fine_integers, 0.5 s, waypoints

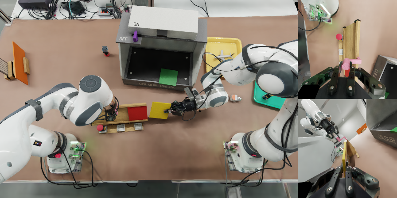R 186 -75 95, -20 97 -15, 79 7 -61, 7. L 150 204 208, 0 -1 -100, 100 8 -1, 26. Camera -88 16 1042, 35 1 -94, 0 -100 -1
18643,-7525,9539,-14812,-9219,-5159,713,15038,20382,20763,21252,23103,-150,2640

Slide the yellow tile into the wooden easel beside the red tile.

18589,-7592,10078,-14918,-9197,-5099,3,15011,20320,19696,21318,23092,-45,40
